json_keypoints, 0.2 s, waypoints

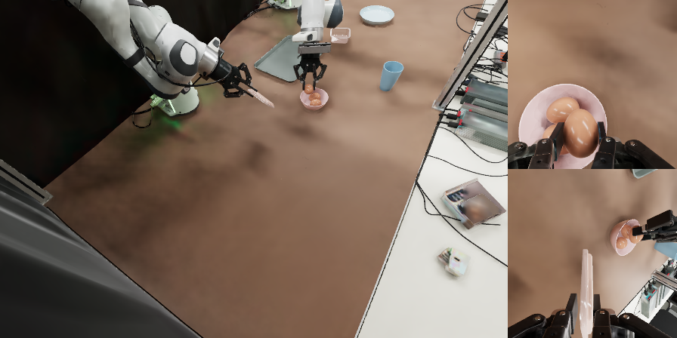R 367 -489 205, 57 42 -71, 25 74 63, 20. L 482 -237 87, 25 -45 -86, -83 -55 5, 40. Camera 853 -1124 863, -36 44 -82, 83 55 -8
{"right": {"points": [298.3, -538.8, 289.7, 361.8, -503.7, 192.1, 371.8, -474.4, 217.2]}, "left": {"points": [451.9, -182.9, 189.9, 457.0, -253.8, 88.7, 506.8, -220.7, 85.7]}}

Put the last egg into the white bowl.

{"right": {"points": [298.2, -538.8, 289.5, 364.2, -496.3, 198.1, 369.2, -481.5, 210.9]}, "left": {"points": [464.3, -184.4, 172.2, 482.3, -252.5, 74.5, 499.2, -242.0, 72.4]}}
